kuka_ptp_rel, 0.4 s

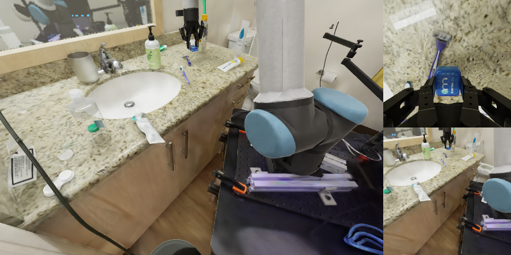R joints -242 -56 72 -95 -92 -10, 426 -527 85, -13 16 -98, -78 -63 0, 36. Camera 302 347 358, 8 -70 -71, -99 -16 4

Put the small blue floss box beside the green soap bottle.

PTP_REL {A1 0.40, A2 0.44, A3 -0.49, A4 0.07, A5 0.23, A6 1.14}
GRIP(0.0)
